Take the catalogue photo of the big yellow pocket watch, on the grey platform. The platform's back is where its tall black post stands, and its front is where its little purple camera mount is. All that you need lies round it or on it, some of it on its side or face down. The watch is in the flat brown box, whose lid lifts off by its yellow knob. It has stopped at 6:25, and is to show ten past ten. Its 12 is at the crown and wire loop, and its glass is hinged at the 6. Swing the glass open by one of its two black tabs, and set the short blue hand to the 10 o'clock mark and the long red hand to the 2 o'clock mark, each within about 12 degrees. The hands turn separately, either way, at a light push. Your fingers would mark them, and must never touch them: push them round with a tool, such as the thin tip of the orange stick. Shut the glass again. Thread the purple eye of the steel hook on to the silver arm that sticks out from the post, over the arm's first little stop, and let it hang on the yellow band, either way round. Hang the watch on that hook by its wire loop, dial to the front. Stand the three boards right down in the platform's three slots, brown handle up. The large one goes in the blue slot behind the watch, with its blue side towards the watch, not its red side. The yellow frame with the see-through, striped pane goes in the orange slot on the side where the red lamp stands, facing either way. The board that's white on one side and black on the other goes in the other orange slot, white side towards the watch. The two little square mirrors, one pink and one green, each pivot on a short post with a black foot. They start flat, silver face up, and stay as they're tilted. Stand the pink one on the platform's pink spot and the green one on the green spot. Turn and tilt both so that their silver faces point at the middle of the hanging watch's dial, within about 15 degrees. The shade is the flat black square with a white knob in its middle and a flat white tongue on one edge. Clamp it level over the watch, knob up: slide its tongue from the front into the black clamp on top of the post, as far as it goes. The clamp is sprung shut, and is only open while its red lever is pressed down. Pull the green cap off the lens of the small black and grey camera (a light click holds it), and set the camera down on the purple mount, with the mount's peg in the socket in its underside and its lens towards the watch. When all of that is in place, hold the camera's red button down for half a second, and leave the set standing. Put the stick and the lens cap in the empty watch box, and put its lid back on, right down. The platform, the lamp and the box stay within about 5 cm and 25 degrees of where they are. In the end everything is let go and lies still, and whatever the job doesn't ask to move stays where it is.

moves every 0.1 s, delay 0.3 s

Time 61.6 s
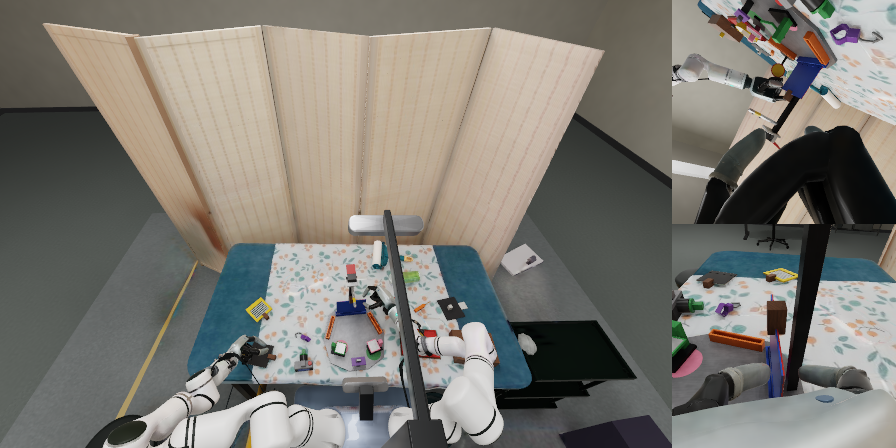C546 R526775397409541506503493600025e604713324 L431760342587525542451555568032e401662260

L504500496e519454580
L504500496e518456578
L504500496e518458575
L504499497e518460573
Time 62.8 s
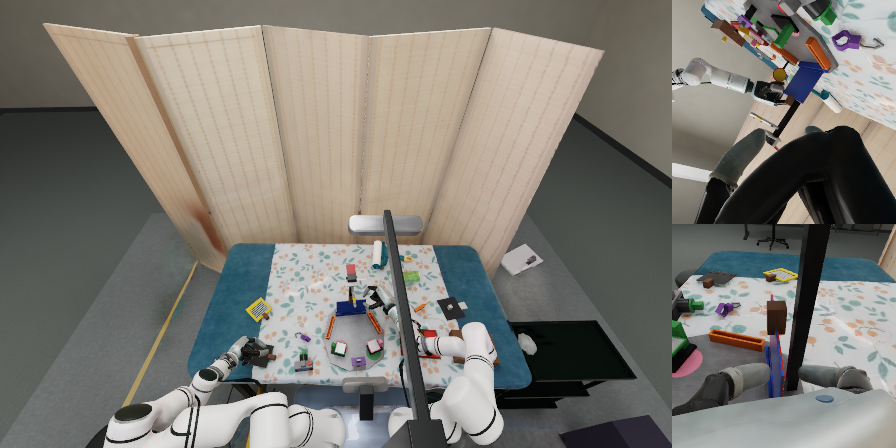C546 R526775397409541506503493600025e604713324 L431760341587526541452555568032e402657266

L507495500501501497500e515473554
L508494500501501497500e515474551
L509493500501501496500e514476547
L511491500502502496500e514477543
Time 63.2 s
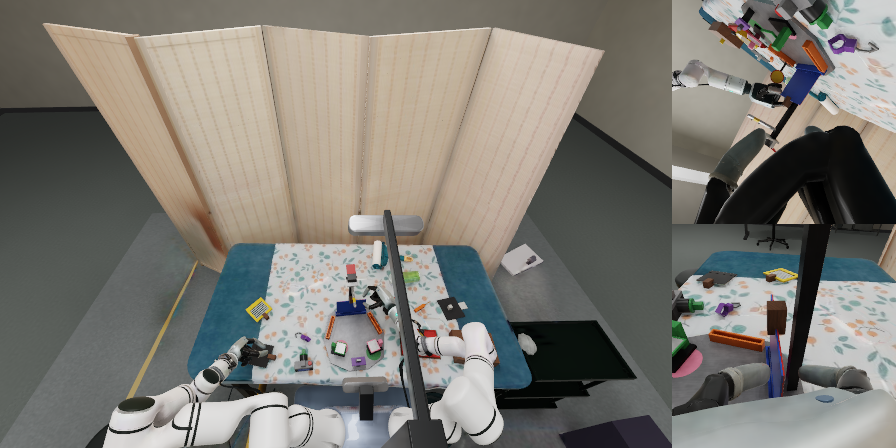C546 R526775397409541506503493600025e604713324 L430761341587528541451555567032e402656269

L511490501502502495500e513479538
L512489501502502495500e512481534
L513489501502502495500e512483529
L513489500502502495500e511485525
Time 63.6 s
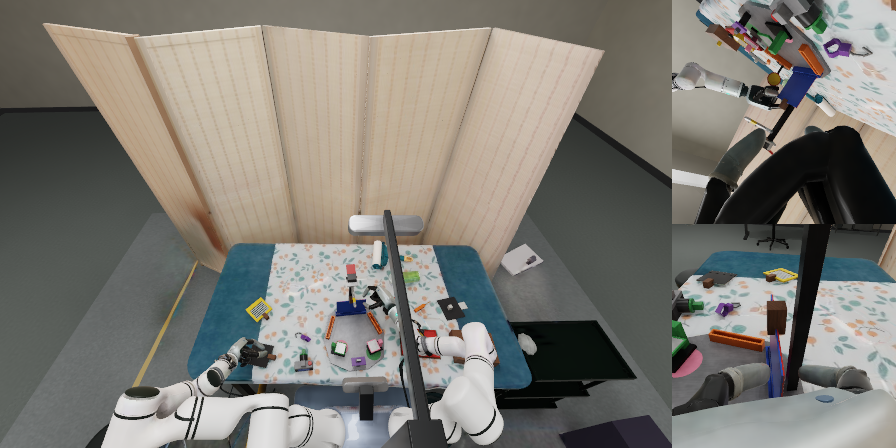C546 R526775397409541506503493600025e604713324 L429762341586529541449555566032e403654274

L510491499501503496500
L508493499501502497500
L504496499e504495510
L505497500500499497500e504495510
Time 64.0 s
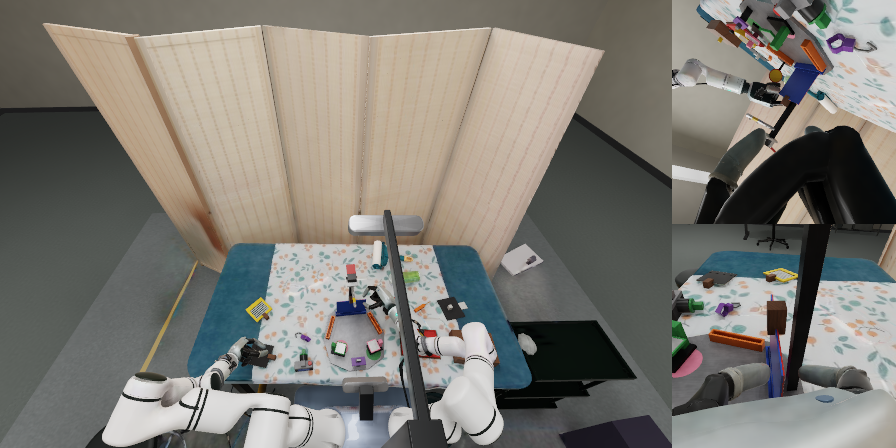C546 R526775397409541506503493600025e604713324 L431761341587527541451555567032e404651279

L506496500
L506496500500500497500
L506497499500500497500
L504498499
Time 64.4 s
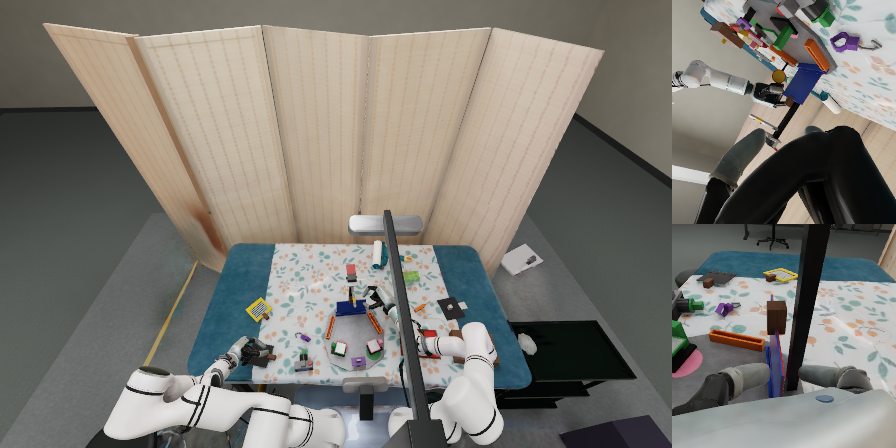C546 R526775397409541506503493600025e604713324 L431760341587527540451555568032e405650281

L503498501
L501498501
hold
hold
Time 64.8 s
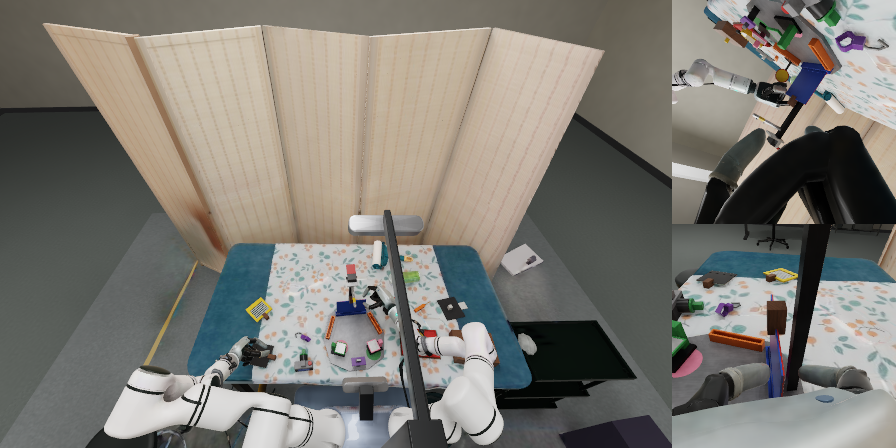C546 R526775397409541506503493600025e604713324 L432760341588526540453556568032e405649281

hold
hold
hold
R508497499 L498505507502505504500
